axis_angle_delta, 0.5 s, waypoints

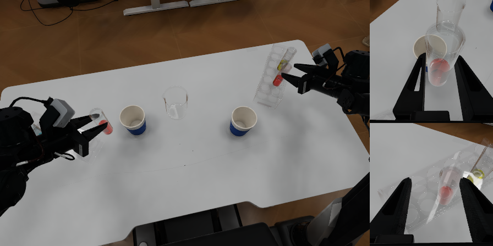R 460 -400 139, 82 38 -43, 42 -91 0, 52. L 367 176 203, 52 -74 -43, -82 -57 -1, 28. Camera 91 16 702, 42 -9 -90, -20 -98 0

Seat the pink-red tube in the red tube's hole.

right position: -4.9 16.9 6.8; rotation: 0.00 -0.02 1.00 34.5; gripper: 5.3
left position: 0.6 -8.0 0.3; rotation: -0.01 0.02 -1.00 19.0; gripper: 0.0
